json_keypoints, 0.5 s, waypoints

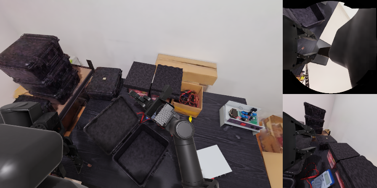R 492 -113 259, 56 69 -45, 0 -55 -84, 53. L 84 57 224, -52 -32 -79, -45 89 -7, 59. Camera 89 -242 861, 58 13 -81, 21 -98 0
{"right": {"points": [424.9, -196.0, 313.2, 492.3, -92.8, 289.6, 492.3, -133.0, 228.2]}, "left": {"points": [147.1, 95.5, 319.0, 66.5, 92.3, 221.7, 101.8, 21.5, 227.1]}}

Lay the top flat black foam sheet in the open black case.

{"right": {"points": [530.5, -146.0, 281.5, 627.3, -91.1, 223.2, 582.1, -117.6, 170.6]}, "left": {"points": [147.1, 95.7, 319.0, 66.8, 92.0, 221.8, 101.7, 22.1, 227.1]}}
